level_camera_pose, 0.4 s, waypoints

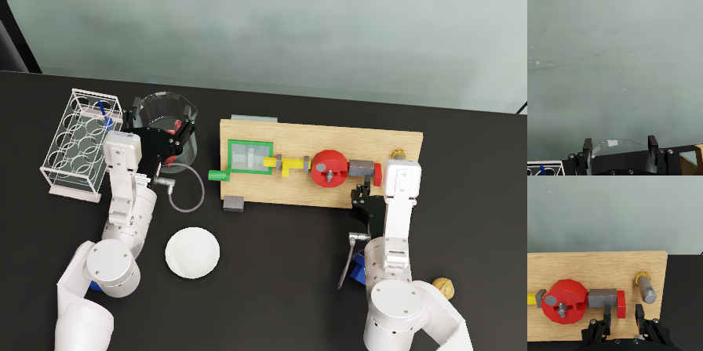R 173 897 422, 8 42 90, 100 0 -9, 29. L -155 863 531, 18 0 98, 98 0 -18, 71. Camera 1007, 0 90 44, 100 0 0
R543724355508542590600500491029 L461716383518500598598500482071

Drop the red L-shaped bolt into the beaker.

R543725358507542590600500492000
